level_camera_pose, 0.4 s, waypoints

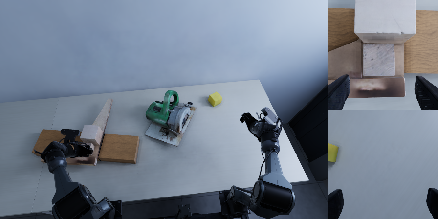R 415 856 463, 14 83 53, 64 34 -69, 98. L -411 886 360, 5 91 41, 100 -1 -9, 79. Camera 1053, -1 83 55, 100 2 0
R604714366514583553564534431098 L397722340505591541600499491079

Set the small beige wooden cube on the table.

R604714366514583553564534431100 L397737348503592540600499494080
